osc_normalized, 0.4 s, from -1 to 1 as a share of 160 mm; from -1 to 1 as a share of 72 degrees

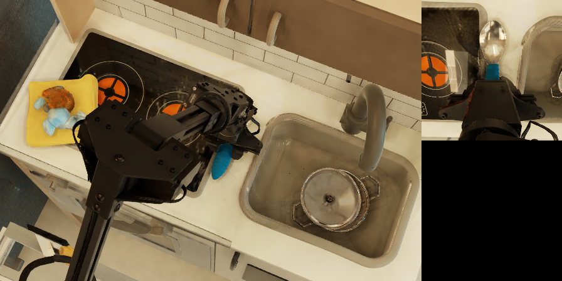R 315 -63 83, 0 0 -100, 5 -100 0, 22. Camera 29 -161 989, 30 13 -95, 40 -91 0

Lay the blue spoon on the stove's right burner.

[0.006, -0.005, 0.171, 0.001, -0.001, -0.001, 1.00]
